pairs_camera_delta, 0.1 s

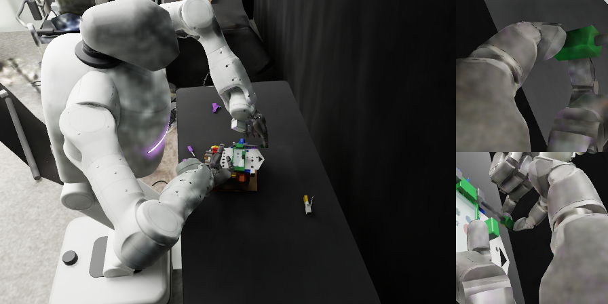R -17 2 1177, 8 -72 69, -30 -68 -67, 48, tips -51 -67 200, -49 -126 200, -24 -78 97, -5 -82 91, 16 -87 80. L 147 -26 1302, 31 94 14, -2 -14 99, 10, tips -41 85 192, -41 103 192, -25 77 99, -5 79 94, 14 83 85. Camera 1058, 0 -69 -73

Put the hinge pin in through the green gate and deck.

R: position x=+0 y=+0 z=+0 grip=+1 thumb thumb_x=+0 thumb_y=+0 thumb_z=+0 index index_x=+0 index_y=+1 index_z=+0 little little_x=+0 little_y=+0 little_z=+0 | L: position x=-2 y=+1 z=+1 rotation rx=+0.0 ry=-0.6 rz=+0.0 grip=-10 thumb thumb_x=+0 thumb_y=+0 thumb_z=+0 index index_x=+0 index_y=+0 index_z=+0
